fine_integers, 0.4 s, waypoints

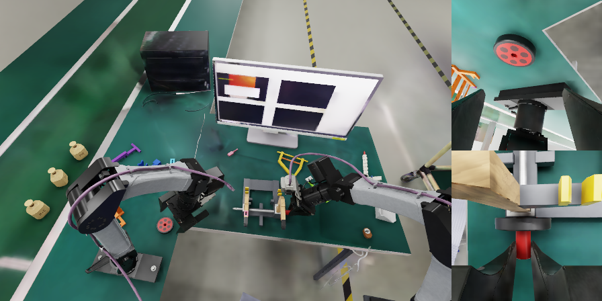R 258 -79 43, -12 69 -71, 99 8 -10, 16. L 145 310 76, -4 30 -95, -62 -76 -22, 86. Camera -141 80 869, 60 11 -79, 18 -98 0
25810,-7861,4312,-16963,-17687,-5878,1557,14529,31030,7550,-27011,9266,2010,8620

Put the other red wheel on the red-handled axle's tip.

25810,-7861,4312,-16971,-17695,-5878,0,14766,32499,5862,-27525,11029,3459,8622
